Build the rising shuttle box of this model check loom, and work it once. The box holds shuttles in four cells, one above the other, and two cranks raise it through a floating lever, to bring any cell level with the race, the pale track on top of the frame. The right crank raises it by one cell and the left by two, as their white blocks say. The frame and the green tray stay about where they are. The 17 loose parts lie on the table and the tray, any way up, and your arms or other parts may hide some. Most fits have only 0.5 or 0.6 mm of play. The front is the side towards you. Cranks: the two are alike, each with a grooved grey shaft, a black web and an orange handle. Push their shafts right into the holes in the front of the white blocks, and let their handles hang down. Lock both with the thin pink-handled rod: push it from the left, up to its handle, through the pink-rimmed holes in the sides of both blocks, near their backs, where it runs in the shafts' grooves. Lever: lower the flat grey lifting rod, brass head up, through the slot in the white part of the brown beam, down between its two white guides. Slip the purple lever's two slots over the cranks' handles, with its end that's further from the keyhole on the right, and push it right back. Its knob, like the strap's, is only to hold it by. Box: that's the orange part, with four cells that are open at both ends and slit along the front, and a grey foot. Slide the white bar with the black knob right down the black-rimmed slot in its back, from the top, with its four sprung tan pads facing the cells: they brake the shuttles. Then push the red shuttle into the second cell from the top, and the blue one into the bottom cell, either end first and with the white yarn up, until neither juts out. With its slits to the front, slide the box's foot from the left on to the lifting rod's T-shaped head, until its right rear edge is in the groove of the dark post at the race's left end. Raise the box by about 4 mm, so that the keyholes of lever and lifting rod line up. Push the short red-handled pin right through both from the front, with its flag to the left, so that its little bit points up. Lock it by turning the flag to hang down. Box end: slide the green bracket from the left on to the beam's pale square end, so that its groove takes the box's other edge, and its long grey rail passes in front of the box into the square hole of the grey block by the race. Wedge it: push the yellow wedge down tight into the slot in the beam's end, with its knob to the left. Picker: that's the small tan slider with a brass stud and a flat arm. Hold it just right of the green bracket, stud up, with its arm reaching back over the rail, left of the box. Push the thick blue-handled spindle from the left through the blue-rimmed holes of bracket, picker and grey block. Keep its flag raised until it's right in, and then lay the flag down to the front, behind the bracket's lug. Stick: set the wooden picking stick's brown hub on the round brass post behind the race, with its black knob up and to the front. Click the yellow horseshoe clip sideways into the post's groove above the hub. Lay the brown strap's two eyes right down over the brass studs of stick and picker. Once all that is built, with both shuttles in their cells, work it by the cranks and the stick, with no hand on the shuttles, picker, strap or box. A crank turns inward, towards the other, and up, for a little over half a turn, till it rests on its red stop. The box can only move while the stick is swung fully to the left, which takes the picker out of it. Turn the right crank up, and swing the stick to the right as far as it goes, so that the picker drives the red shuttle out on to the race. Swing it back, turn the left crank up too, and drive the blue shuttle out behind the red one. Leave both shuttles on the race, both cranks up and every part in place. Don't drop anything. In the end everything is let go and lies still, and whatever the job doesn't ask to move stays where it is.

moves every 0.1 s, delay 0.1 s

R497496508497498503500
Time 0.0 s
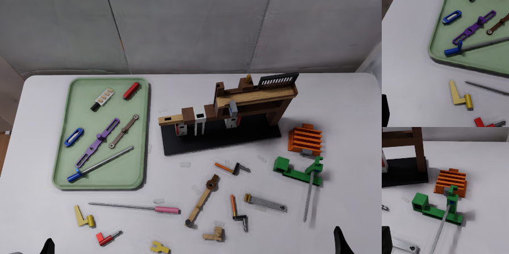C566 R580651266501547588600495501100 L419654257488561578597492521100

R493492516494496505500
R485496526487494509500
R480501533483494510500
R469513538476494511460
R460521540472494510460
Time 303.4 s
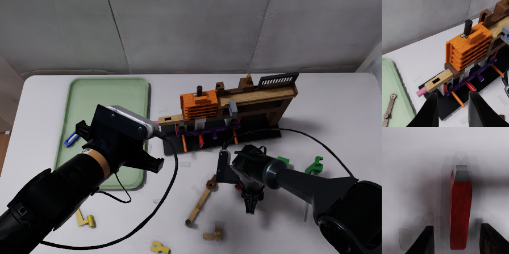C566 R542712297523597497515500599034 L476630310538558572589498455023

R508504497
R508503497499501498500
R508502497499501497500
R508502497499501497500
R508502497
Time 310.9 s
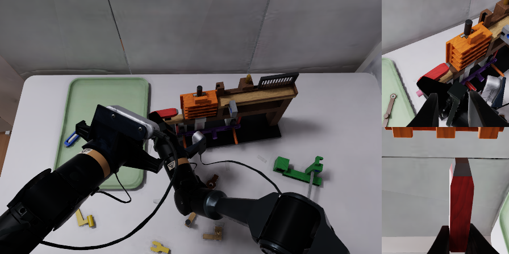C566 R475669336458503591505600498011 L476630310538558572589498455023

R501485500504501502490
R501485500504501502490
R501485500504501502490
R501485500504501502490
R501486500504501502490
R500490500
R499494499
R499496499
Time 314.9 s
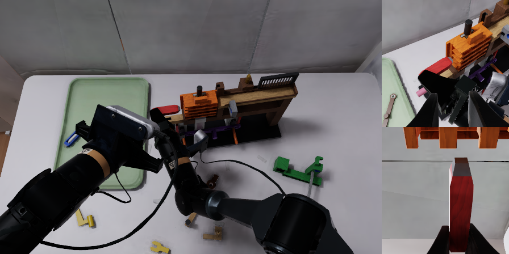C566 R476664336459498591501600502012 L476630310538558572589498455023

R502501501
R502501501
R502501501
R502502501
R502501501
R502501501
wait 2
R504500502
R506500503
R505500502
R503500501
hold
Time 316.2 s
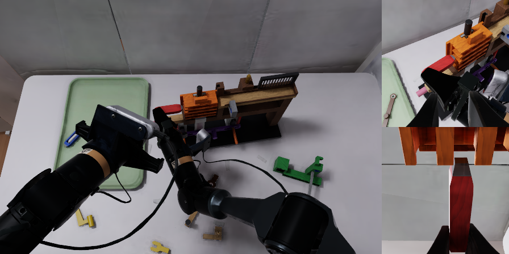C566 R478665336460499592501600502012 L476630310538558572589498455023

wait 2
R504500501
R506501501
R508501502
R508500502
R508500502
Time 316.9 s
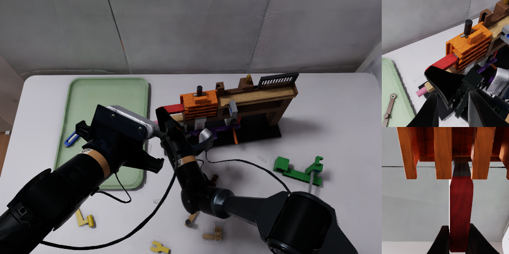C566 R480665337460499591501600502012 L476630310538558572589498455023

R508500501
R505500500
R502500500
hold
hold
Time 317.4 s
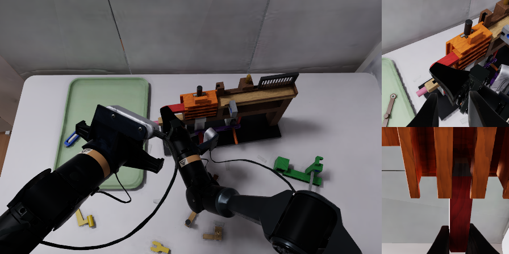C566 R482665337460499592501600502012 L476630310538558572589498455023

R502500501500500500506
R505500502
R507500502
R507500502
R508500501
R508500501
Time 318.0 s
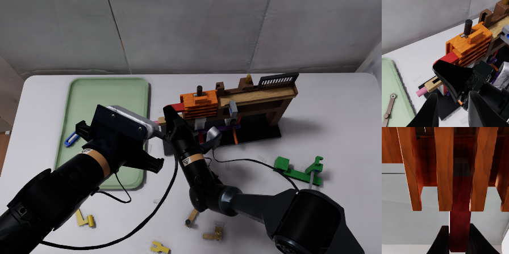C566 R484665338460499592501600502012 L476630310538558572589498455023

R507500501
R507500501
R508500500
R507500500
R504500500
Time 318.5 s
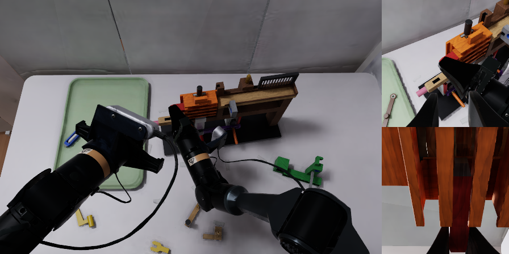C566 R488665338460499591501600502012 L476630310538558572589498455023

hold
hold
hold
R500501500501500500522
R500500500501500500522
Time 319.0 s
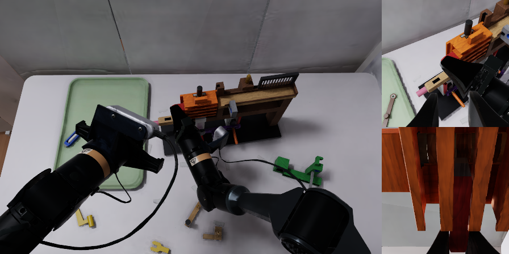C566 R488665338460499591501600502016 L476630310538558572589498455023

R500501500500500500512
R500503500
R500503500
R500503500
R490508487499500498500
R481513474498500497500
R477505469498495489500
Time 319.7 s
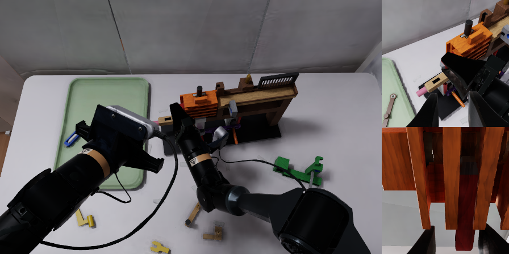C566 R487664337460497592500600503033 L476630310538558572589498455023

R477497470499489480500
R488492479500485473500
R496490486502483470500
R503494487503483468500
R506497487504483467500
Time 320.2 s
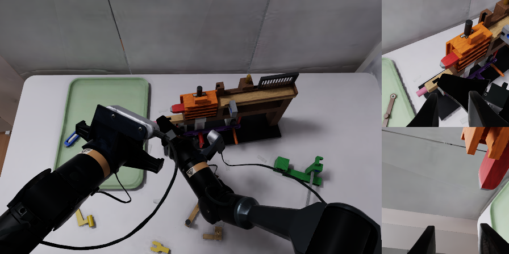C566 R482660327446509584526596507033 L476630310538558572589498455023

R509494485506482466500
R511491485508482467500
R516486486510482467500
R519483487511483467500
R526481488512484467500 L501505511505503504500
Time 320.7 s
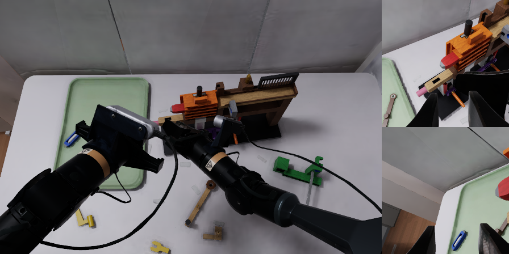C566 R488652322434526570561573531033 L476630310538558572589498455023

R530480489513486466500 L502509523511506509500
R537478491514488466500 L503514533516510514500
R541476491515489466500 L504517537519512517500
R548477492514492467500 L503519537521514520477
R553478492514494466500 L503520536522516521477
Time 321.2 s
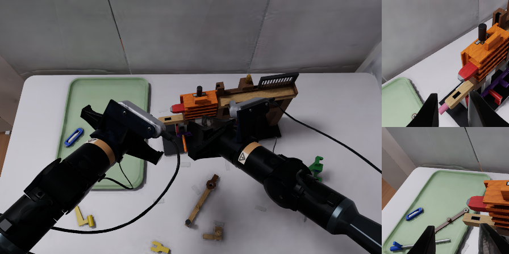C566 R502643318436540566577537552033 L475635319537552577583520447016

R553481494512497468500 L502522534523517521492
R552483494509499471500 L501524531523518521500
R533490496505500481500 L501526527522519521500
R516496498502500490500 L501527523522519521500
R504500500500500496500 L500528518522520521500
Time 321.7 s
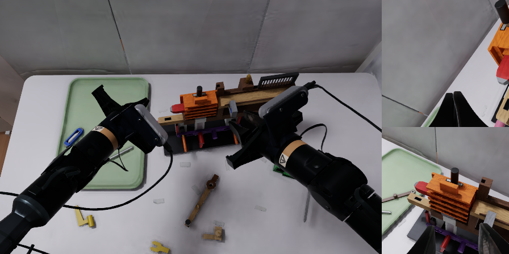C566 R521635316450550570581499559033 L473646332542541581557558442000

L500530514522520520500
L500529509521519517500
L501529504522520516500
L502526500521518513500
L503522497520517511500
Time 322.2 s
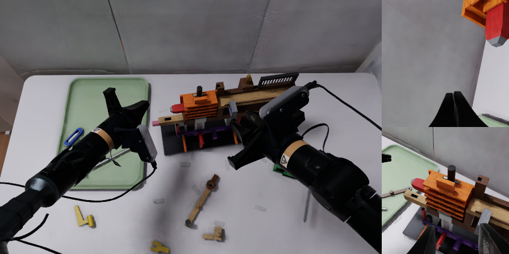C566 R522635316451551570581497559033 L471660337553531579522585452000

L509517496516514508500
L516513496514511506500
L521507498508507503500
L523503499504504501500
L517501500
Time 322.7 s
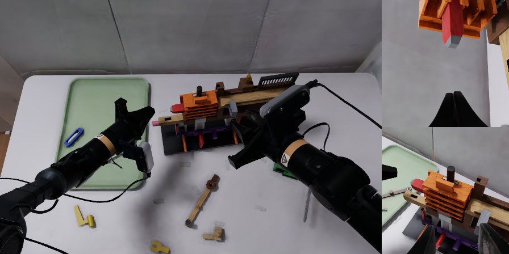C566 R522635316451551571581497559033 L475666336562524574504594466000

L510499502
L504499502
L503499502
L503500502
L503500502
L503500502
L503500501
L503499501
L502499501
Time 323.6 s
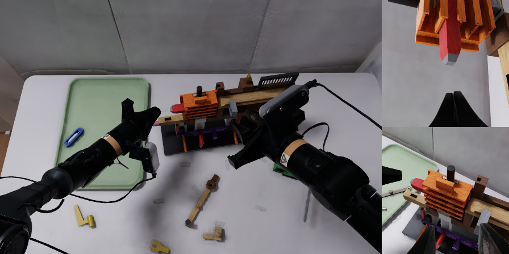C566 R522635316451552570581496559033 L478667336563523574504594467000

L502499501
L502499501
L502499501
L502500501
hold
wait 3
